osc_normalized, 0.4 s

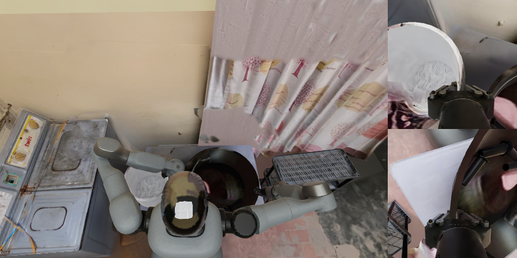R 317 -439 77, 30 36 -89, 26 86 43, 13. L 368 147 224, 27 26 -93, 48 -87 -10, 5. Camera -176 -17 1560, 56 0 -83, 2 -100 2

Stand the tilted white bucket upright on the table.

[0.000, 0.000, 0.000, 0.000, 0.000, 0.000, 1.00, 0.030, -0.061, -0.109, -0.007, 0.002, 0.033, 1.00]
